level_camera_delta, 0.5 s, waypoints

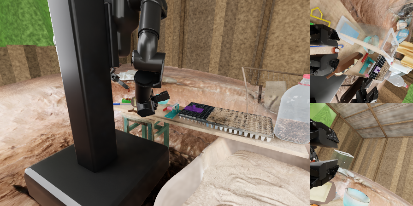R -39 257 1106, 0 -26 97, 34 91 24, 31. L -220 310 1285, 78 55 -30, -11 -35 -93, 18. Camera 447, 0 32 95, 100 0 0

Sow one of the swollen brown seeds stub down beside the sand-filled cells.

R496500502501500502501 L551476461462492481482
